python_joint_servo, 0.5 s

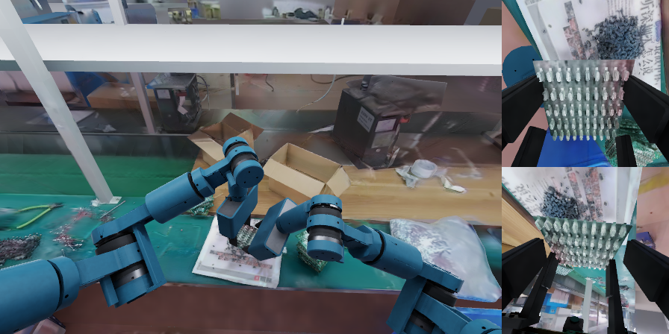R joints 142 -94 25 100 35 -90 17, 447 -10 160, 33 44 -84, -88 45 -11, 72. L joints -136 -112 150 -73 -32 112 -133, 475 30 151, 1 0 -100, 88 -47 0, 70. Torso joints 259. Base. Camera 61 0 746, 77 0 -64, -1 -100 0
right.servo_j([2.485, -1.641, 0.437, 1.749, 0.619, -1.568, 0.291])
right.gripper.move(0.072)
left.servo_j([-2.376, -1.957, 2.624, -1.273, -0.558, 1.950, -2.323])
left.gripper.move(0.070)
torso.move(0.259)
base.move(0.000, 0.000, 0.000)

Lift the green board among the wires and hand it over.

right.servo_j([2.493, -1.650, 0.434, 1.734, 0.617, -1.573, 0.300])
left.gripper.move(0.045)
